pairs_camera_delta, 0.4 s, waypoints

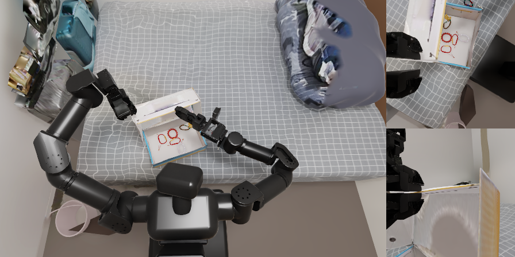R -84 -96 1067, -83 -49 26, -1 48 88, 3. L -317 -66 980, 3 45 89, -86 46 -21, 21. Camera 1360, 0 -36 -93

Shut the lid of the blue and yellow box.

R: position x=+20 y=+47 z=-18 rotation rx=+0.1 ry=+0.0 rz=-0.2 grip=-3 | L: position x=-35 y=-5 z=-14 rotation rx=+0.3 ry=+0.5 rz=-0.4 grip=+29
